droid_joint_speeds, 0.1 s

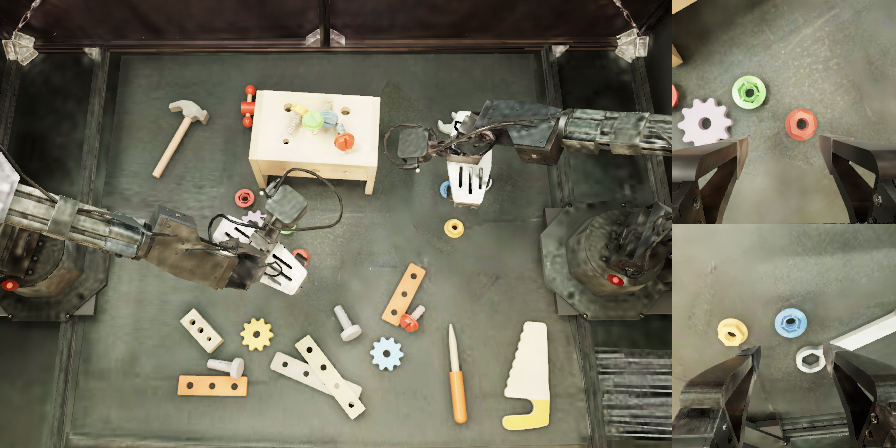R joints -28 -6 41 0 53 -21, 129 -225 60, 2 1 -100, 99 -11 2, 55. L joints -11 9 28 33 45 -87, 6 72 59, 35 -27 -90, -59 -81 2, 55. Camera -221 -16 932, 30 0 -95, 0 -100 0

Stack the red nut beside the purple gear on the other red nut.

[-0.02, 0.03, 0.00, 0.01, -0.01, -0.02, 0.00, -0.05, 0.10, -0.12, 0.09, 0.16, -0.21, 0.00]
